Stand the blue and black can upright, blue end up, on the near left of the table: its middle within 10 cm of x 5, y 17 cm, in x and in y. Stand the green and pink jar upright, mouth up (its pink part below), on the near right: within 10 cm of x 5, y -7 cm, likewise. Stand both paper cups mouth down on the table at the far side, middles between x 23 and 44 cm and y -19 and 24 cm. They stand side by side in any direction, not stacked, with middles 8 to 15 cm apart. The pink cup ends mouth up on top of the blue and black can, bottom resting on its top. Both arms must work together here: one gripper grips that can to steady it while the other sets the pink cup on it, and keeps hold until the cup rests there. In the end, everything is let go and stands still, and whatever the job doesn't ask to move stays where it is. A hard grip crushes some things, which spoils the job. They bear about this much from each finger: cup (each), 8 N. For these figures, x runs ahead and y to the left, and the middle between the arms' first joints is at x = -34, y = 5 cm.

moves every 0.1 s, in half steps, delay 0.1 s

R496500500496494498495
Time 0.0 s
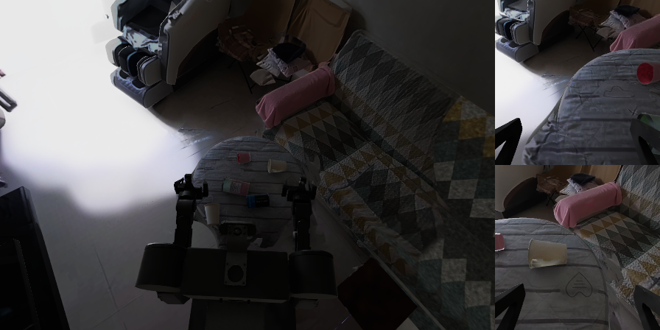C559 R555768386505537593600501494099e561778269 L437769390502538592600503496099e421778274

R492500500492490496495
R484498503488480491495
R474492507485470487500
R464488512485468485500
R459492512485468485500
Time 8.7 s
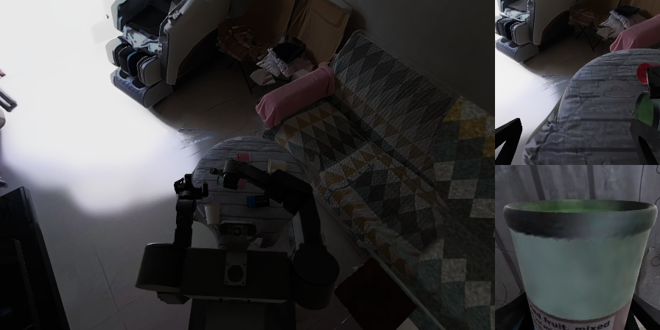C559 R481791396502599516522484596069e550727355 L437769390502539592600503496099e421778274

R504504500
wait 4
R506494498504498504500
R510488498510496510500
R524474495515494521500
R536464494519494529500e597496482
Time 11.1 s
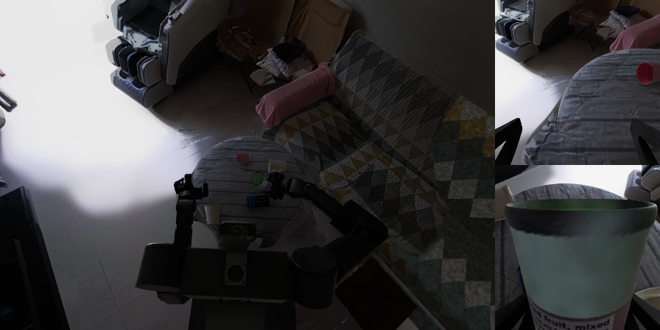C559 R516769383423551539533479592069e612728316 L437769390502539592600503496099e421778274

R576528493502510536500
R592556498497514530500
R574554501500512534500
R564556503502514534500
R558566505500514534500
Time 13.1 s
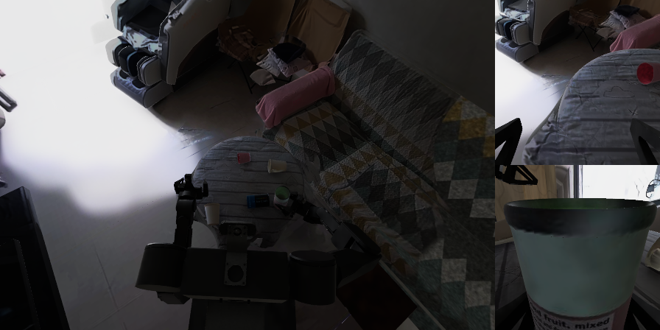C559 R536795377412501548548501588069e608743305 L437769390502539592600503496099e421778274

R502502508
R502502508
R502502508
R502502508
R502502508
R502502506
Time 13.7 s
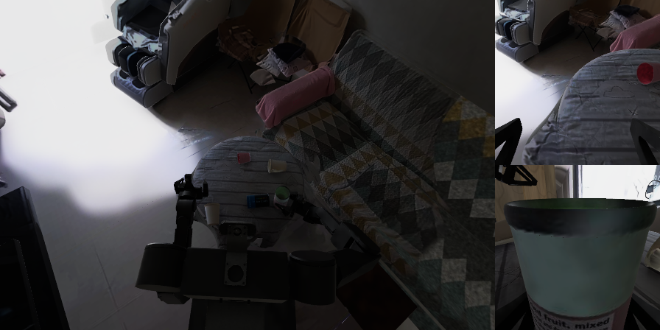C559 R535795377413500549549501587069e607743305 L437769390502539592600503496099e421778274

R504502504
R504502504
R504502504
R504502502
R502502500
hold
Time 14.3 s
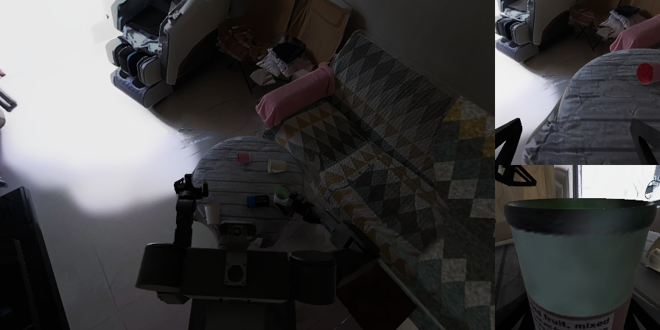C559 R535795378413500549549501587069e607743305 L437769390502539592600503496099e421778274

R502502500500500500522
R502502500500500500522
R498496500502500502513
R494492498
R492492496
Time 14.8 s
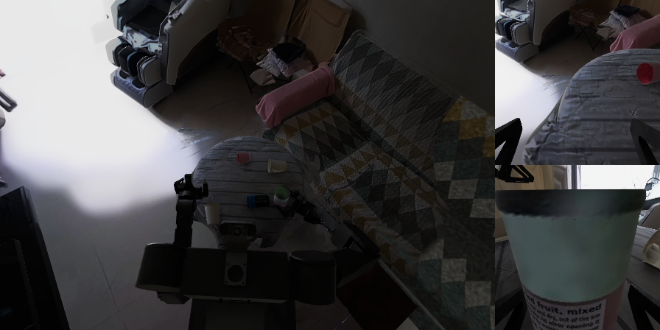C559 R537796378413501549549501587089e607743305 L437769390502539592600503496099e421778274

R494494498
R494494498
R496496498
R496496498
R508494494
R519492487
R539488478
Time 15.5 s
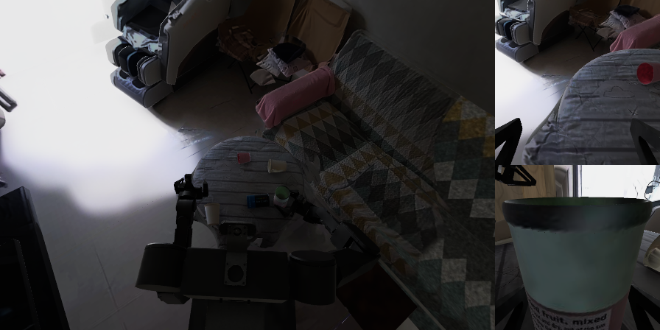C559 R535794377412499548548501588089e608742304 L437769390502539592600503496099e421778274

R563488471
R575486471
R571482471
R555466477502500492495
R547454482503500486495
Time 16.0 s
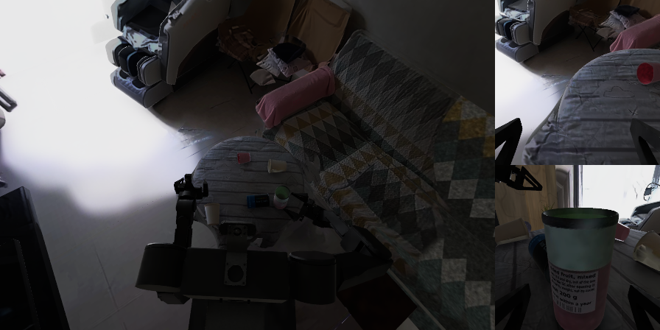C559 R548791370412502548548499588088e615735299 L437769390502539592600503496099e421778274

R534422500509498476495
R525410513513496467495
R514394535515492467495
R509390560516490465500
R505410572515492469500
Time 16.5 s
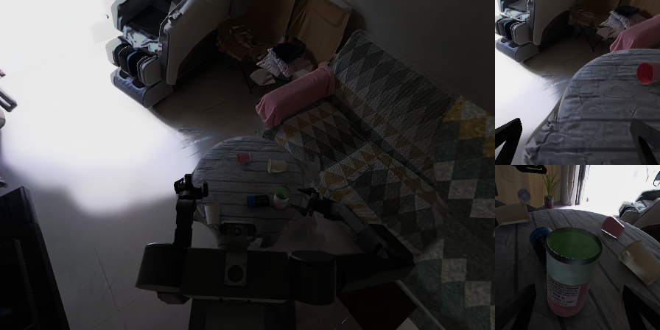C559 R552774375414525544540481590079e623723297 L437769390502539592600503496099e421778274

R507438572511494471500e495484532
R507462564507494476500e490494535
R503476576507496480500
R508494584507496476500
R510504584505498476500
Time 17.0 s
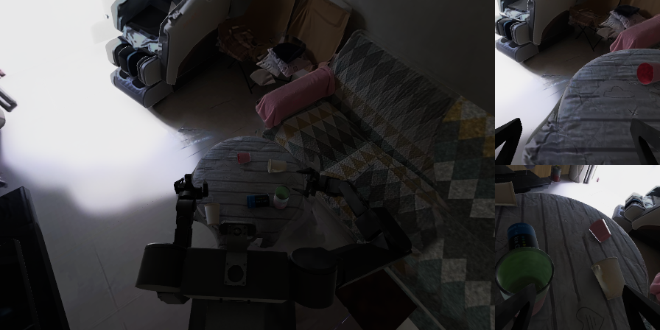C559 R552765391418541540526466590079e620718307 L437769390502539592600503496099e421778274

R507524576501498476500
R507538572499496476500
R505542572499496476500
R508528550497500484500
R508532542497500486500
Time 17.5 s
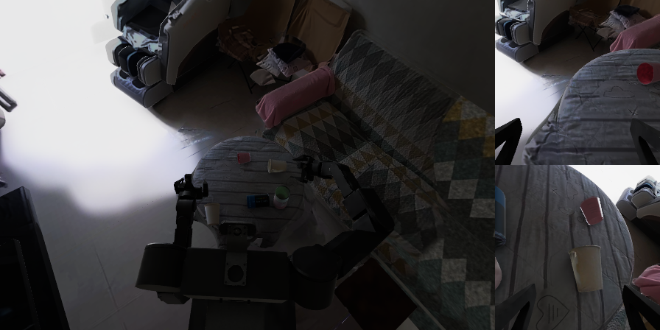C559 R550771407425556536514459590079e611718323 L437769390502539592600503496099e421778274

R512544538497498482500
R506544542497498482500
R502534534499496484500
R511524526497500488500
R515524517498502492500
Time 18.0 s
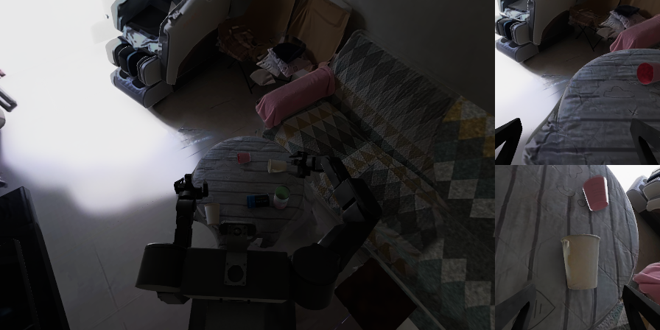C559 R550779414432565533504458591079e604717333 L437769390502539592600503496099e421778274

R513522515500502492500
R507524512498500494500
R507518514498500494500
R509514516500502494500
R509514514500502494500
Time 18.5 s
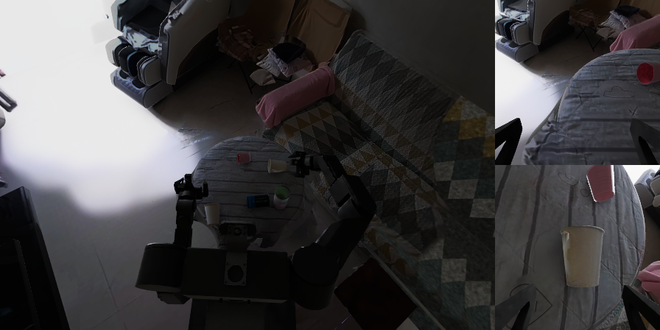C559 R549783416434568532501458591079e600717336 L437769390502539592600503496099e421778274

R510516510498502494500
R508512510
R508506508
R510504506
R512504503
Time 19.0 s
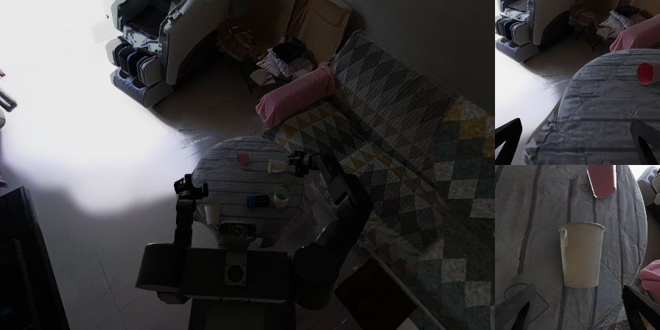C559 R549785417435569532500459591079e599717338 L437769390502539592600503496099e421778274

R512502503
R510502504
R508502504
R504502502
hold
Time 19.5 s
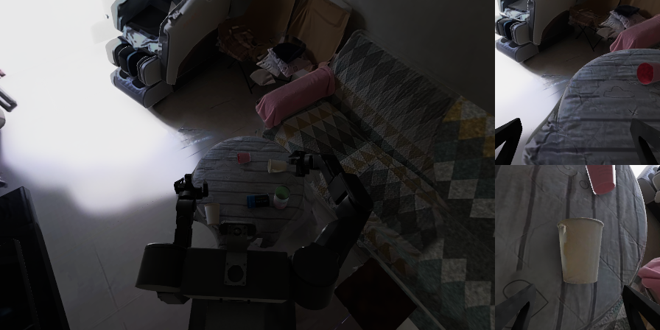C559 R551785418436570532501459591079e598717338 L437769390502539592600503496099e421778274

hold
hold
R488514507
R479528515502498498500
R467548522
R463558526
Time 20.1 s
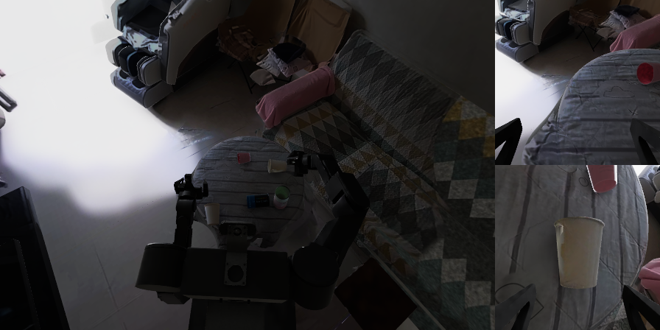C559 R546789420436570532499457590079e593719341 L437769390502539592600503496099e421778274

R475560525
R485554521498504498500
R497542516498506496500
R501534512498504498500
R500524508498502500495
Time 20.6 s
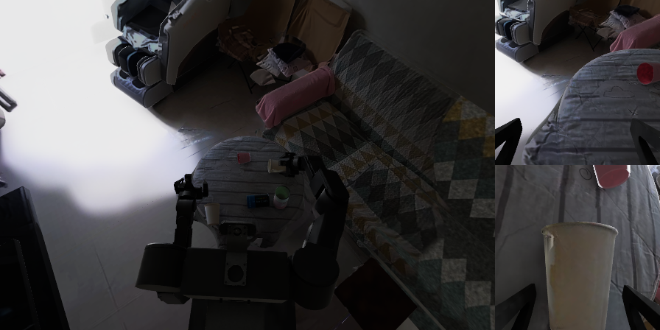C559 R540800425436570532499457591079e580722348 L437769390502539592600503496099e421778274

R502518506498504498495
R506506506500502498495
R506500502500500500495
R504498502500502500495
R500500500500500500495
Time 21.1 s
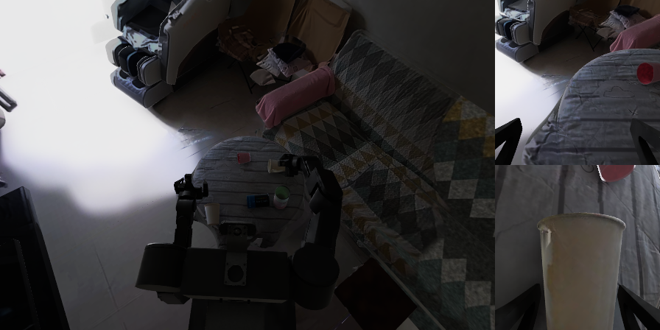C559 R541803426437571532500458591068e576723350 L437769390502539592600503496099e421778274

R498498500500500500495
R500498500500500500495
R498498500500500502495
R500498500500500502495
R500500500500500500495
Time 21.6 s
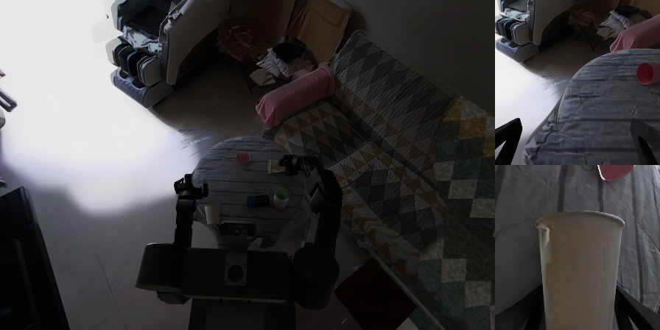C559 R540803426437571532500458591060e576722350 L437769390502539592600503496099e421778274

R500500500500500500495
R500498500500500500495
R500488504500500500509
R500478508
R497454516
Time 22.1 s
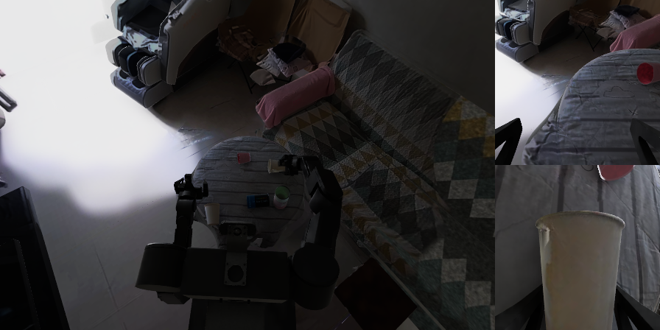C559 R540802427437571532499459591060e576721350 L437769390502539592600503496099e421778274

R495436520
R499434520
R505440520
R504466510
R504486504
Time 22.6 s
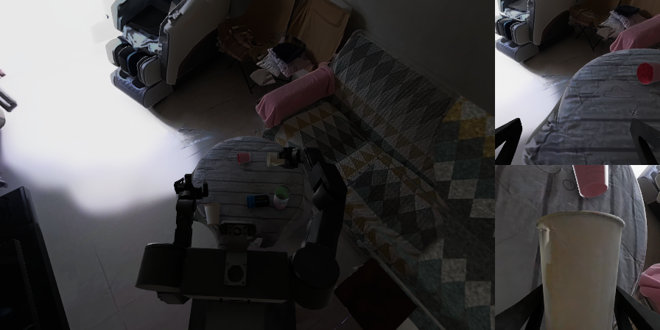C559 R539790430437571532498458591060e578716351 L437769390502539592600503496099e421778274

R506496500
R506498500
R506496500
R506496500
R506498498
R504500498
hold
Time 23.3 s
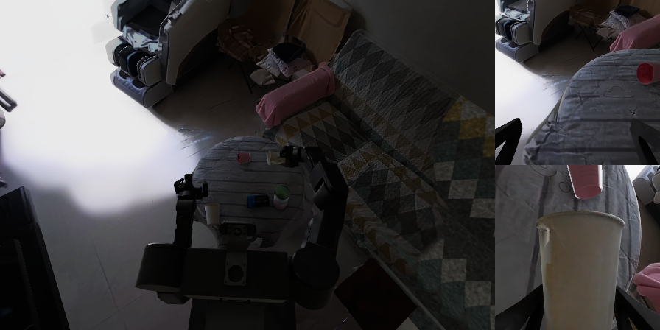C559 R540789431437571533499458591060e579716351 L437769390502539592600503496099e421778274

hold
hold
R500500500502500496500 L500500500500502504495
R500498502504498492500 L500500498500506508495
R498494502505494484500 L500500496501512516495
R502496502509494474500 L500498494499518524495
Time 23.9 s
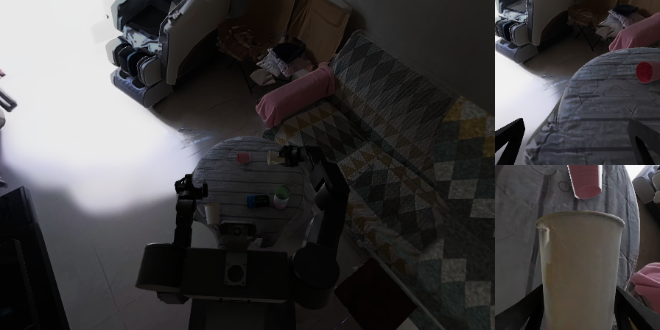C559 R539789431441573533497456590060e580715351 L437768390504538592599507493093e418777274

R500492502513490467500 L504500490499524530495
R500488502514488463500 L505500488500526534495
R498486504514486459500 L505502482500526534500
R494486504514484459500 L507500482499528532500
R494486506514486461500 L509500478500528534500
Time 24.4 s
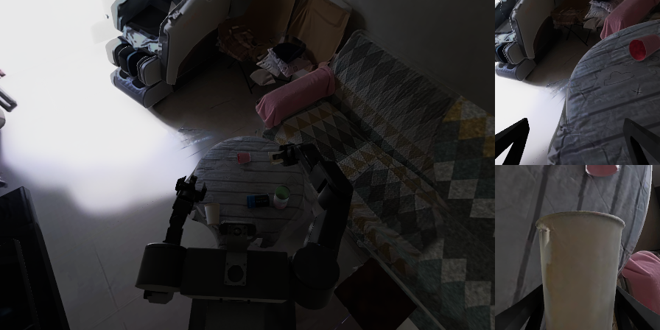C559 R540787432463584539476451584060e582713350 L438769387514542590590533471086e404772275

R494488504512488461500 L507500478502526534500
R494490504512488459500 L513500475501526532500
R490488506514486459500 L513504473500526534500
R482488509514484461500 L515502471499528532500
R474490507512484461500 L513502471499528532500
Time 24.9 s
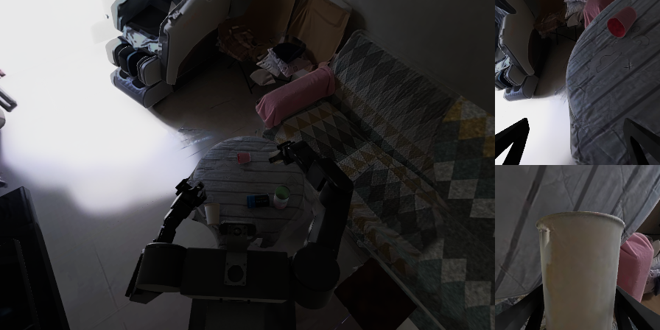C559 R544784434490588547454454576060e580710352 L441769382521546586568556453086e391764276

R476492509512484461500 L513502469500528534500
R478492509514484461500 L517502469499528532500
R484494509514486459500 L517500471501528532500
R482498507512486459500 L517500471501528532500
R478500507514486459500 L517496471501528532500
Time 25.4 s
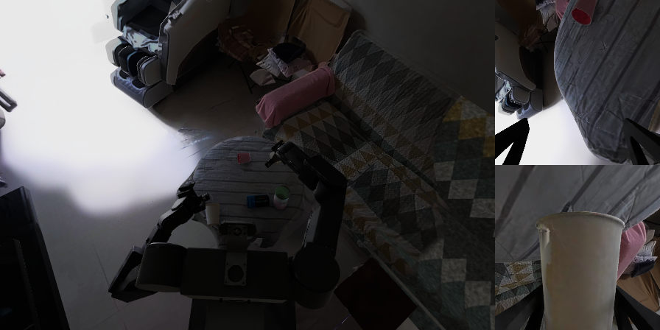C559 R543783436515582556434466567060e574709355 L443772374526555579537571439086e381756279

R478500509514484461500 L517494473503528532500
R482506507512484461500 L517496471503528532500
R486510505512486459500 L519498471501528530500
R486516505512488459500 L519498471501528530500
R490520504512490459500 L517498473503528532500
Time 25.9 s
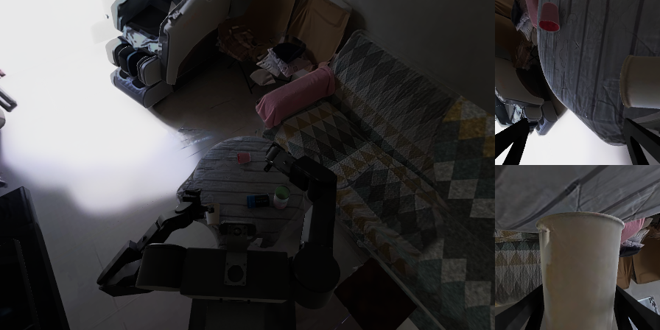C559 R541782438532566568419483555060e565710358 L447774367527563573501576435086e374750284

R496530500510492463500 L517500473503528532500
R500538498508492466500 L517500471501528530500
R502538498507494474500 L517502473501528530500
R498538500505496482500 L515502475503528532500
R498536500504498490500 L517502475503528532500
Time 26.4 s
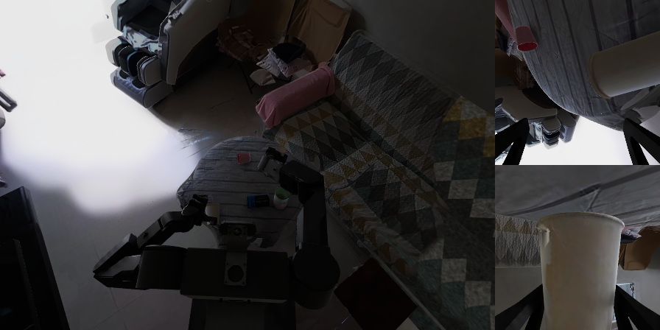C559 R541789439542552574414498551060e556715359 L450777360524570567464571439086e372746293

R498536500502498494500 L515502475501528530500
R500528500 L515504477501528530500
R500524500 L513504481503526532500
R498514500 L517506481501528530500
R494508500 L521506483501528526500
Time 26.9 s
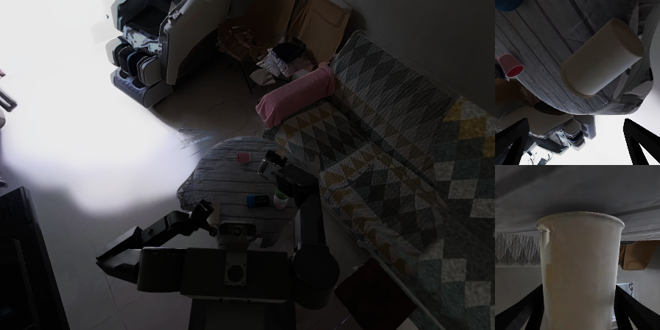C559 R542795439543552574414499551060e552719358 L451780354517577562432554451086e374744303

R494504500 L521506485501528526500
R494504500 L519508485501528528500e519484565
R492504500 L520508489501528528500e521480573
R492504500 L512512491499528532500
R494504498 L510518496499526530500
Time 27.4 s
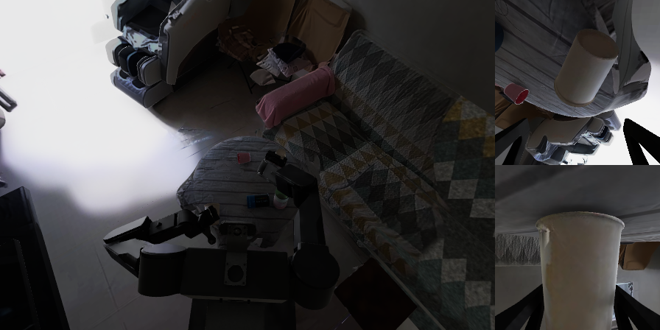C559 R541795439543551575414499550060e552719358 L452782351509580560410532470086e379741317

L518520493497526528500e533480571
L506516504501524528500
L501516514503520526500
L502514500497512518500e522470551
L504514504499508512500e520472545
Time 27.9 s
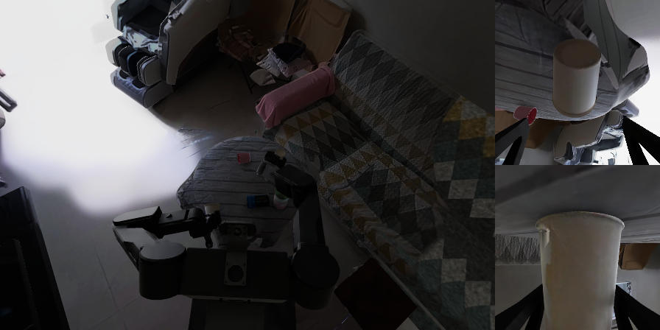C559 R541795439543551575413500550060e551720358 L455786349503582557402513487086e384737329

L501516512502506510500
L500514508500506508500
L504510502
L502500508e507486518
L502500506e505486514
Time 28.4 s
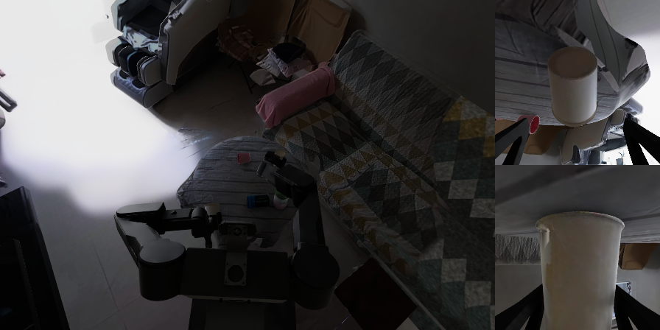C559 R541795439543551575413500550060e551720358 L455788350502582557401509490086e387734335

hold
hold
hold
hold
hold
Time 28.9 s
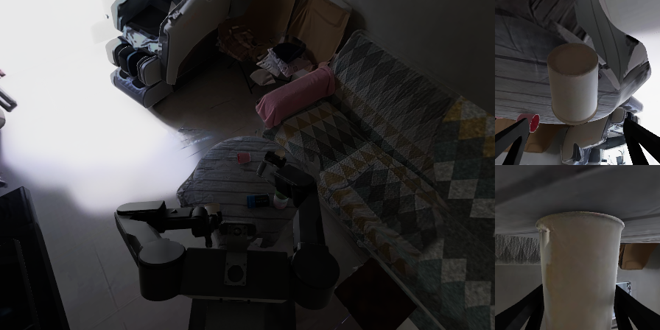C559 R541795439543550575413500550060e551720358 L455788351501582557401508490086e387732336

hold
hold
hold
hold
R500500500500500500522 L502514506
R500500500500500500522 L505528512
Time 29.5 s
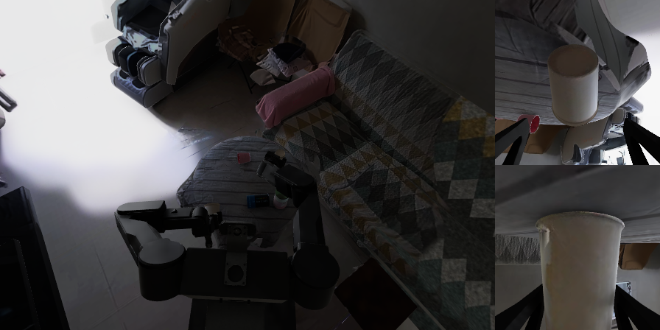C559 R541795438543551575413500550068e551720358 L456789351502582557401509490086e388732337

R500498502500502500513 L503544520502498502500
R498494502 L503552524e526478535
R492486494 L499554520e526478535
R487478487 L493546526502502506500
R477470475 L495536516502500502495
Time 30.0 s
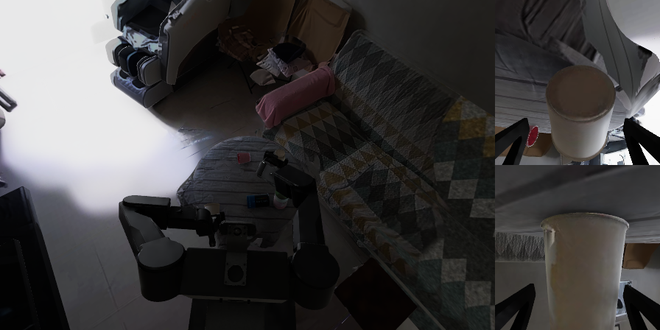C559 R539795436544550575413502550080e552720358 L457800356502582557401510489086e392729342

R481460469 L496530510500500502495
R481448469 L498518510502500502495
R472442467500498506500 L498510510502500502495
R472444467501500512500 L500504506502500500495
R478446467501502518500 L498500504502500500495
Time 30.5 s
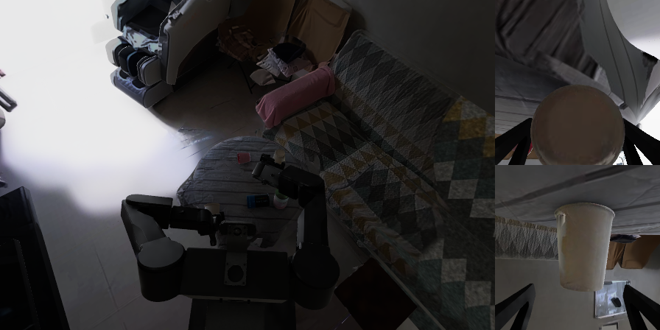C559 R534786427544551574414502551080e561719356 L457805357501582557401509489076e394729344

R488448460499506530500 L498498504502500500495
R494450452498510540500 L498498502502500500495e504492508
R495456442494512542500 L500498502502500500495e504492508
R493456436492512542500e568528461 L498500502500500502495
R492466462497506528500e543506478 L502502500500500500495
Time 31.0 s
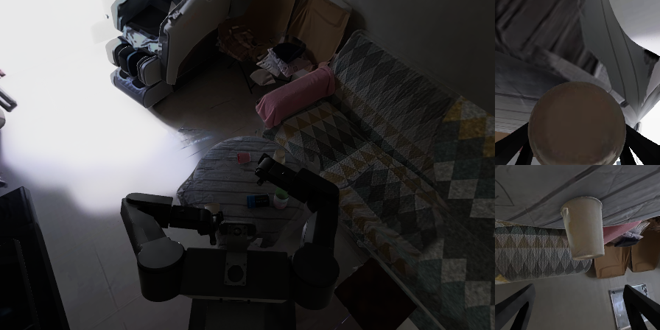C559 R531776414534567566422481560080e574724350 L457805358501581558401509489066e395728344

R505460468497508522500 L502502498500500500495
R506462448489514529500
R502470464495510524500e533518474
R504480462491512522500e531498485 L500500498498500500495
R518468451485516519500 L498502498498500500495
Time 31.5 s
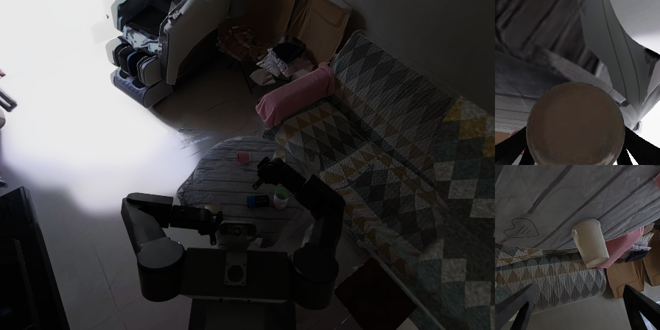C559 R530772401526579556431474568080e582726345 L457805358501581558401508489062e395728345

R514466453481522519500 L500490502500500500495
R516472455477524513500e545366530 L502478504500500500509
R529466487494510494500 L504480506
R520482489494508494500 L511468512
R505506470482510499500e497450514 L511458512
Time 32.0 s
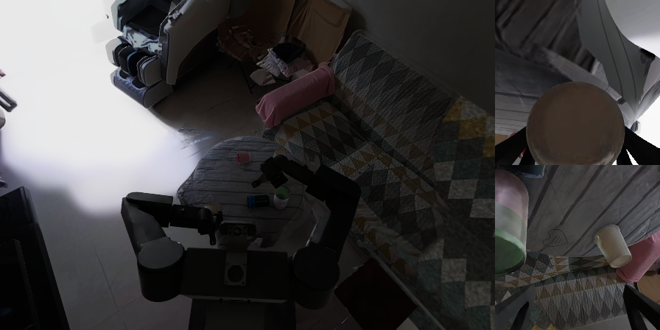C559 R530768392524590537448479583080e587710348 L456803357499583556401506489062e395727345

R511496483488510495500 L515454513
R512480497494510496500 L513460511e503474516
R512492495494506498500 L510470508e505474518
R512498497496504496500e494456510 L508472510
R510494502498506498500e493448512 L510480500
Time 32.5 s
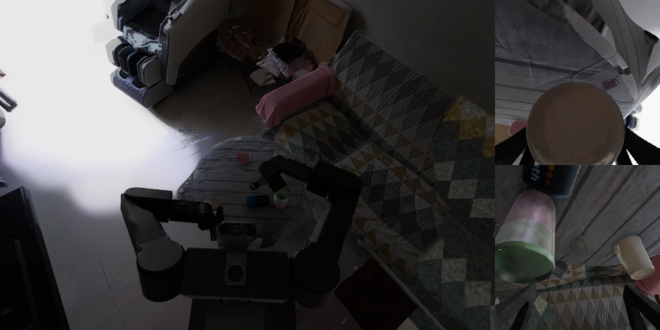C559 R530769387527592527453488588080e586703351 L458795361499582558401508488062e395723347

R512486505500502496500 L510480500
R506492500498502498500 L510476504
R506496496496504498500e490462508 L510476506e507474516
R504496500e490464508 L510482506e507478514
R504486508 L504488506
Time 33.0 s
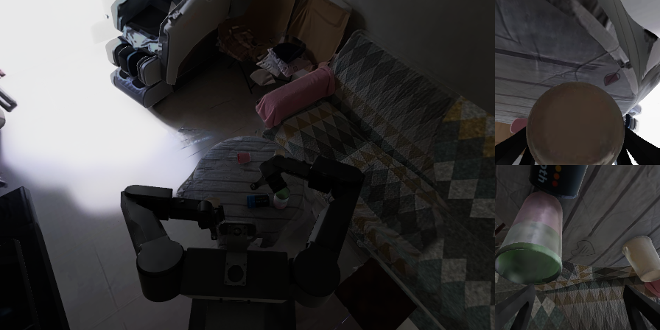C559 R533768387530592524456491589080e585696353 L459792361500582558401508488062e395721349

R496492504 L504496496
R496494502 L504496496
R496494504 L504496494
R496496502 L504496496
R498496502 L504498496
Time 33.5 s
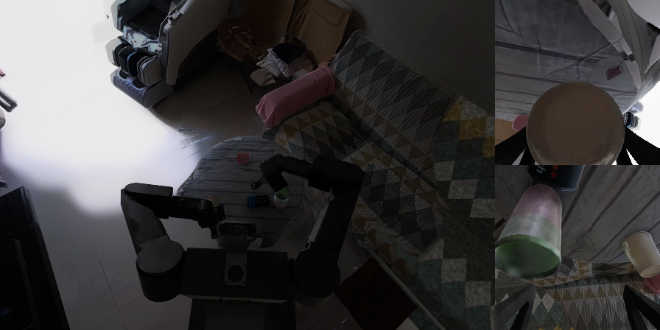C559 R533768387531592525455491589080e584694353 L459792361500582558401508489062e396719350

R498496502
R500496502
R500496502
hold
hold
hold
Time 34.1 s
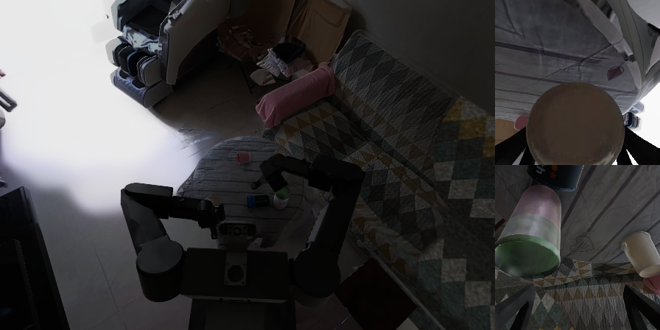C559 R533768388530592525455491589080e584693353 L459792361501582558401509489062e395719349

hold
L500496502498498496500
L500494504496496492500
L500484510493492482500
L499474520491488476500
L495462532489482472500
L504460534487482471500
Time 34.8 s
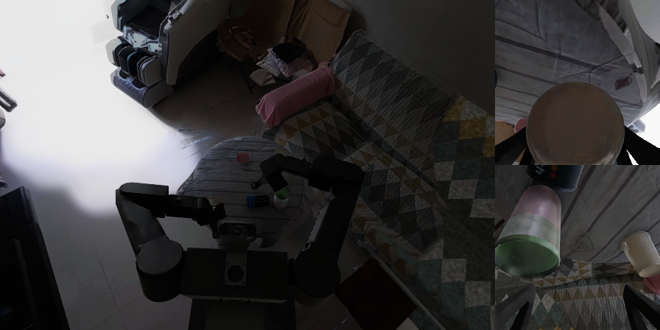C559 R533767388530592525455491589080e584693353 L462789361512587548405523481062e391715348

L506456540487480471500
L508456540485478471500
L510456548485478471500
L511458556485476473500
L513456563485474475500
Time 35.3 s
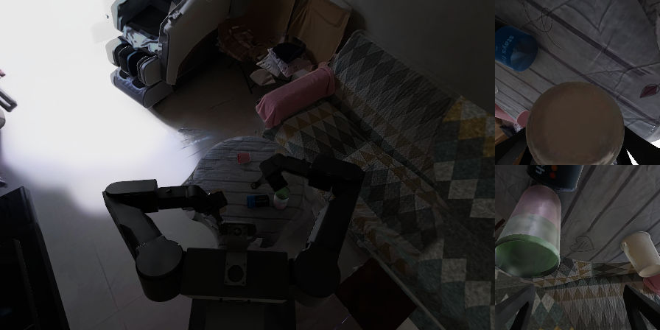C559 R533767388530592525455491589080e584693353 L468779366531589534418543462062e385709345

L519456565485474475500
L523458569485472475500
L529462569483472475500
L537464570483474475500
L541464574485474475500
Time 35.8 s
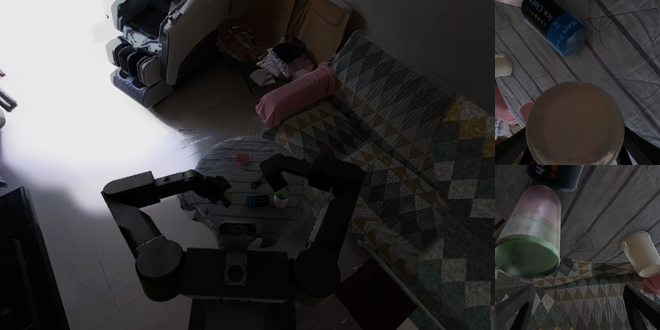C559 R533767388530592525455491589080e584693353 L477770377545586525439550438062e385708346

L539470574483472475500
L541474574483470475500
L523486555491480486500
L522492551489482486500
L533492557483476481500
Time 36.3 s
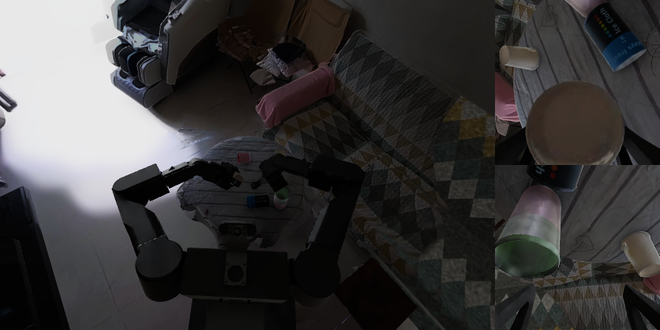C559 R533767388530592525455491589080e584693353 L486765389556580523461550423062e392710350

L526494549489480486500
L526504545487480487500e526528509
L534508550481474481500e532538509
L545514564481468477500
L547516562481468477500
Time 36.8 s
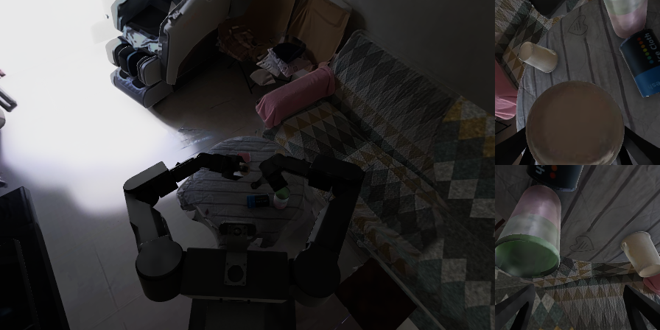C559 R532767388530592525455491589080e584693353 L497763401565572525485544412062e400715353

L537524562479466477500
L535532562479466479500
L531540557481466479500
L531542555481466479500
L526550547481466479500
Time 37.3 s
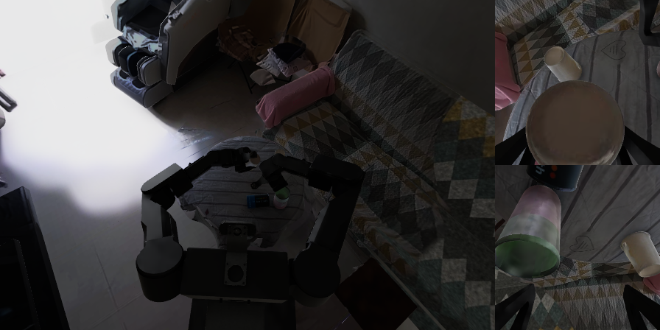C559 R532767388530592525455491589080e584693353 L508767414571562533518530406062e412725355

L524552549483464479500
L518558541483464479500
L516562539483464481500
L510564534485464481500
L509562530487464481500
